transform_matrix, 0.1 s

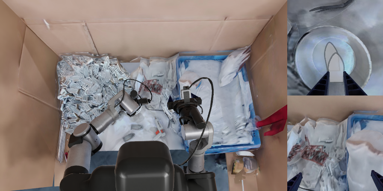R 445 -222 286, 82 12 -56, 14 -99 -1, 103. L 454 51 50, 18 -6 -98, -97 -19 -16, 23. Camera 61 -31 1369, 34 0 -94, -3 -100 -1
right matrix: 0.557 0.135 0.819 0.445 0.071 -0.991 0.115 -0.222 0.827 -0.006 -0.562 0.286; gripper: 0.103
left matrix: 0.176 -0.968 0.177 0.454 -0.980 -0.190 -0.065 0.051 0.096 -0.162 -0.982 0.050; gripper: 0.023

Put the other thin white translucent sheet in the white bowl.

left matrix: 0.168 -0.969 0.184 0.456 -0.981 -0.182 -0.066 0.050 0.098 -0.169 -0.981 0.045; gripper: 0.016
